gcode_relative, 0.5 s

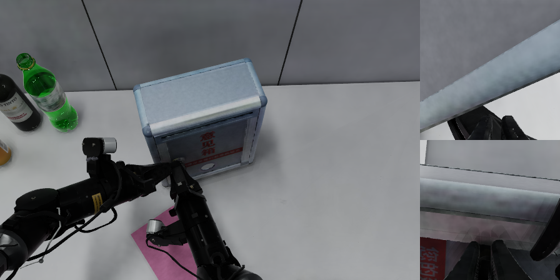R 427 59 138, 93 36 -10, 6 12 99, 5. L 414 80 177, 49 -76 -43, -36 -62 69, 5. Camera 150 -12 861, 42 1 -91, -1 -100 -1

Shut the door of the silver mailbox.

T1 G91 G1 X-4.3 Y3.6 Z-0.8 A5.5 B-3.5 C0.6 S0.0
T2 G91 G1 X12.3 Y-7.8 Z-0.6 A0.1 B0.1 C14.6 S4.6
